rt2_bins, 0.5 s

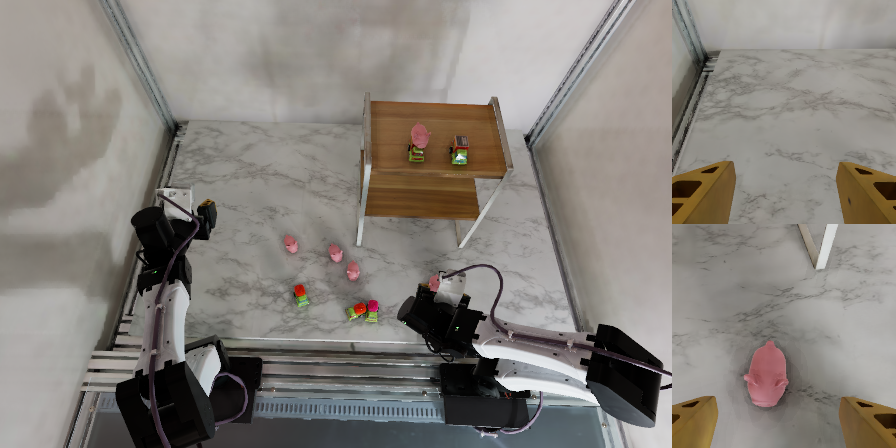R 193 -215 68, 76 -20 -62, -22 -97 4, 62. L 336 369 212, 93 -2 -36, -2 -100 0, 49. Camera -127 47 978, 48 0 -88, 3 -100 2

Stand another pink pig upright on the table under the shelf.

0 126 128 125 126 128 131 85 128 128 128 128 128 128 117
